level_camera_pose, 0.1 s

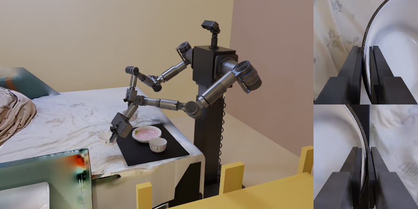R -212 754 1949, -17 95 -28, -33 21 92, 4. L -276 778 1501, -56 81 -14, -47 -18 86, 5. Camera 905, 0 34 94, 100 0 0
R447688737483595472467521592004 L431695625444581486453482586005

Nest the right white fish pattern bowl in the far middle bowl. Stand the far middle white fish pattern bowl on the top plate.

R447688737483595472467521592000 L431695626444582486453482586000
